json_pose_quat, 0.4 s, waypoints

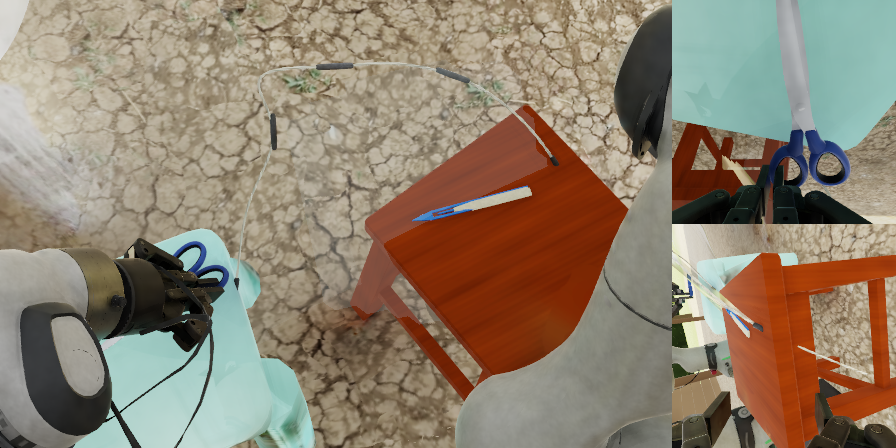R 320 -489 365, -25 82 -52, 3 -53 -85, 72. L 319 46 386, 12 -58 -80, 97 24 -2, 7. Camera -53 36 1432, 35 -13 -93, -35 -94 0
{"right": {"position": [0.320, -0.489, 0.365], "rotation": [0.481, -0.868, -0.074, 0.101], "gripper": 0.072}, "left": {"position": [0.319, 0.046, 0.386], "rotation": [0.238, 0.584, 0.749, -0.202], "gripper": 0.007}}

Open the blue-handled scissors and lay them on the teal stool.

{"right": {"position": [0.326, -0.475, 0.350], "rotation": [0.519, -0.842, -0.116, 0.089]}, "left": {"position": [0.323, 0.066, 0.378], "rotation": [0.240, 0.595, 0.742, -0.195], "gripper": 0.000}}
